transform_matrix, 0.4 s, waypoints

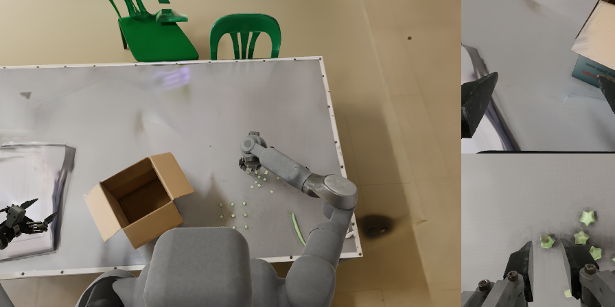R 533 -136 29, 9 0 -100, -7 -100 -1, 27. L 305 582 274, 71 -38 -59, -49 -87 -3, 88. Camera -1 -36 1453, 39 -1 -92, 0 -100 1
right matrix: 0.994 -0.069 0.089 0.533 -0.070 -0.998 0.005 -0.136 0.088 -0.011 -0.996 0.029; gripper: 0.027
left matrix: 0.500 -0.489 0.715 0.305 -0.310 -0.872 -0.380 0.582 0.809 -0.032 -0.588 0.274; gripper: 0.088

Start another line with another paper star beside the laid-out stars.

right matrix: 0.994 -0.063 0.087 0.529 -0.063 -0.998 -0.003 -0.137 0.087 -0.003 -0.996 0.013; gripper: 0.019
